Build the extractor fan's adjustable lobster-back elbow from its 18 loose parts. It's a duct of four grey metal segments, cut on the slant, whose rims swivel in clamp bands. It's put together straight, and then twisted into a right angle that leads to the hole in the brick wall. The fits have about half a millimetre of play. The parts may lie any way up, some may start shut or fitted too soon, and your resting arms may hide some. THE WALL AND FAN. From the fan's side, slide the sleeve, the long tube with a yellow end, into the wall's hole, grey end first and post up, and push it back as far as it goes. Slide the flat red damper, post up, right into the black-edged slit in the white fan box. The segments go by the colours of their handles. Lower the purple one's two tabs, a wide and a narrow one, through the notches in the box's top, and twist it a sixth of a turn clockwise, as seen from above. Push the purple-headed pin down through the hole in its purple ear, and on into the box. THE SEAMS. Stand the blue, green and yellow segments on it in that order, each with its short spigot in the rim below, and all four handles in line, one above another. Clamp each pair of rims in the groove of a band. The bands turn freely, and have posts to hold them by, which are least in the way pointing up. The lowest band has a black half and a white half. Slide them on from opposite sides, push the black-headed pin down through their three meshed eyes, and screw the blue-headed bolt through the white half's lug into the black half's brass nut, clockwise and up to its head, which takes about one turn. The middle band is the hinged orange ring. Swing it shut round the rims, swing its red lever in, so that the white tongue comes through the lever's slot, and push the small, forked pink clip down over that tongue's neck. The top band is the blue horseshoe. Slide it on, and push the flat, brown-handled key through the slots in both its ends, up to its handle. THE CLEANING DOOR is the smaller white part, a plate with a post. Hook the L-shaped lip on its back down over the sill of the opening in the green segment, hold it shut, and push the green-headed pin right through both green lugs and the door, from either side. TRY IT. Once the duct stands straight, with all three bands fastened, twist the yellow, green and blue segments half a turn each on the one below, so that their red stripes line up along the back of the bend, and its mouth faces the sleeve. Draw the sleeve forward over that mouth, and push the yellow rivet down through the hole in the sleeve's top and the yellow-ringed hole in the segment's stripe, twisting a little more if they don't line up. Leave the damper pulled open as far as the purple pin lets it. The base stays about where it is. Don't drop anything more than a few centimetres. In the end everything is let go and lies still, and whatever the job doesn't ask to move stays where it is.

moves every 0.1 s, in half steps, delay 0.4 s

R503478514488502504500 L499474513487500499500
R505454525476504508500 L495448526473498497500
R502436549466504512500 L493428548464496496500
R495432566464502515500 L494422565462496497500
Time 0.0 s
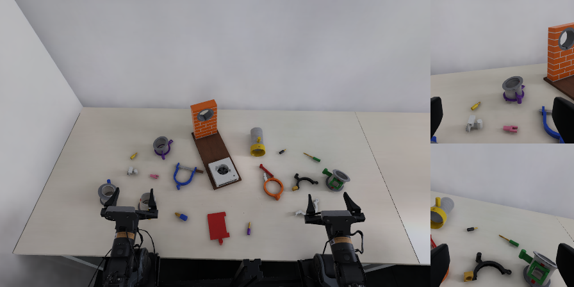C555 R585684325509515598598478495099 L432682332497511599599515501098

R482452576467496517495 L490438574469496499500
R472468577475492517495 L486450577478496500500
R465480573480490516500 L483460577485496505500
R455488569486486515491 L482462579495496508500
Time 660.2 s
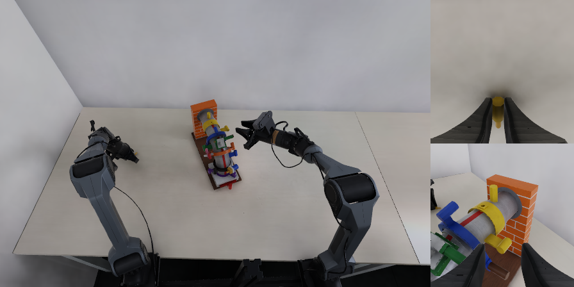C555 R520681393423530557559500581033 L405730393516596523420499561010

L526462507515536531491
L526460512517536533491
L527456513518538531491
L530456512518538531491
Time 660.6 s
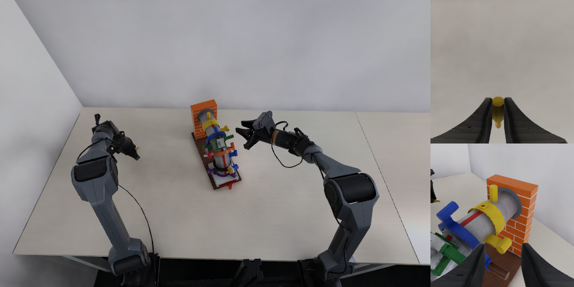C555 R520681393423530557559500581033 L409721394508596526432486572010

L530454512519538529491
L533454512519538529491
L536454511521538530491
L538452511521538530491
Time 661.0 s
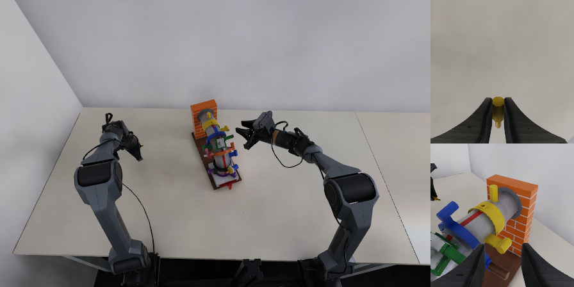C555 R520681393423530557559500581033 L415716395499594533452470582010

L538452511521540530491
L536452511519540529491
L535454513519540529491
L532456513522538529491
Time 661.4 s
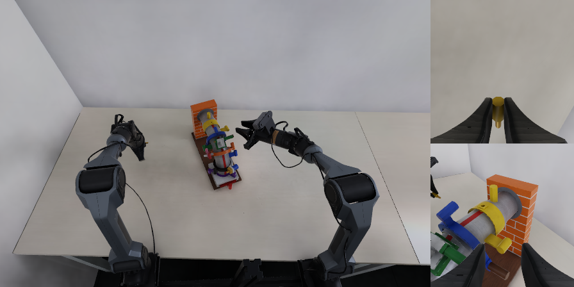C555 R520681393423530557559500581033 L422709396493589544478455587010

L530458517521538530491
L527458520521538530491
L525458524521538530491
L523458524523538531491
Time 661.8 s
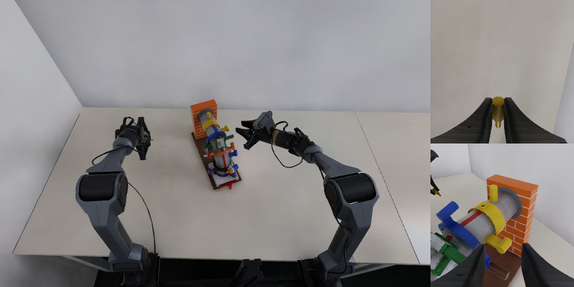C555 R520681393423530557559500581033 L427704397491585553500447585010

L524460525523538531491
L527460525521538530491
L532460523521540530491
L535458520521540530491
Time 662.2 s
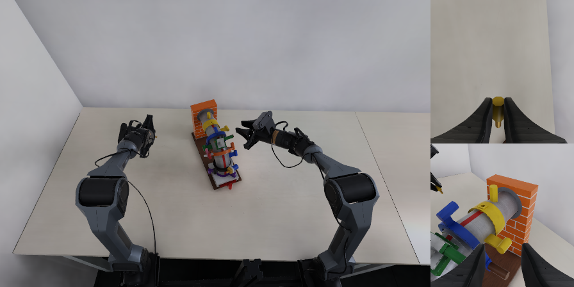C555 R520681393423530557559500581033 L431700400491578562525441577010

L540458519521540530491
L543458518522540529491
L548456517525540528491
L551454517526540526491
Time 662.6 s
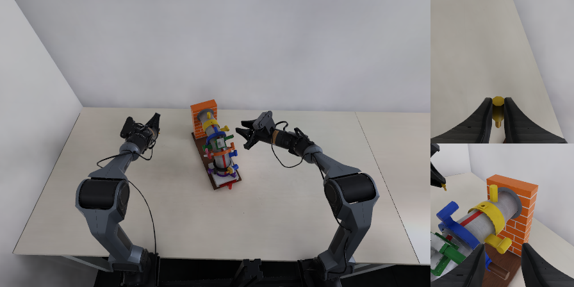C555 R520681393423530557559500581033 L436695403493570571549441564010

L560446518529540518491
L566440519533540512491
L573436516535540508491
L575434513535540508491
